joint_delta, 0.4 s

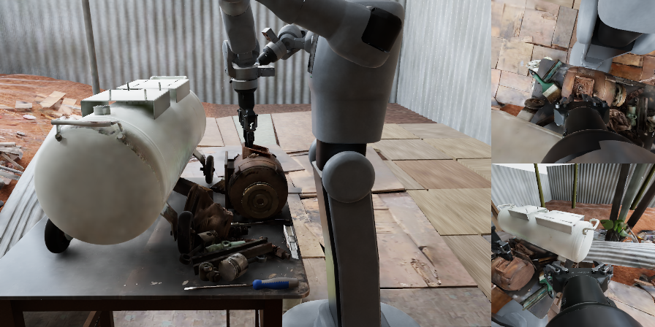R joints -142 48 112 122 54 -32 -49, 304 -462 343, 76 30 -58, 37 -93 1, 102. L joints 135 82 -93 -112 -30 17 56, 265 -81 205, -7 -8 -99, -26 96 -6, 27. Camera 327 1257 572, -4 -95 -30, -100 4 0

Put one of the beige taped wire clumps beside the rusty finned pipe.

L538498484507534517522499
